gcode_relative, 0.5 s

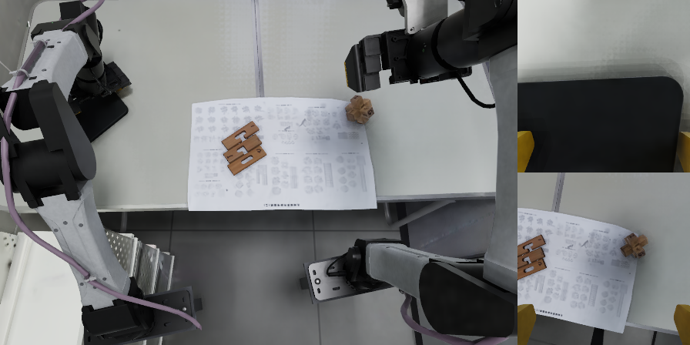R 270 -256 301, 46 3 -89, 2 -100 -2, 94. L 499 281 21, 18 30 -94, 53 -83 -17, 94. Camera 5 1 696, 33 -9 -94, -19 -98 2

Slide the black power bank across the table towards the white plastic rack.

T2 G91 G1 X-43.2 Y39.4 Z0.0 A-2.3 B3.3 C10.5 S94.0
